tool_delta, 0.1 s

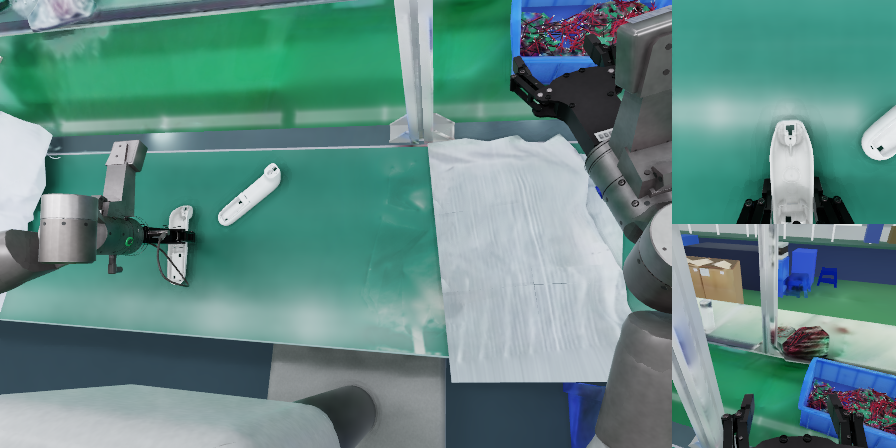R 154 445 321, -19 24 95, 98 -1 20, 70. L -441 682 211, 0 97 23, 100 0 -2, 34. Camera 697, -20 93 30, 98 21 0

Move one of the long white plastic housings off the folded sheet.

L502498498500500500466
